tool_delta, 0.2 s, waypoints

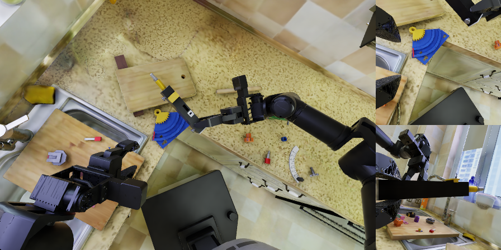R 111 605 123, -95 -10 -29, -17 96 24, 32. L -73 605 17, 39 88 27, -12 34 -93, 58. Camera 799, 14 97 19, 99 -14 0

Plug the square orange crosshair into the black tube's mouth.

R499503499504511504468 L489510505496498499502
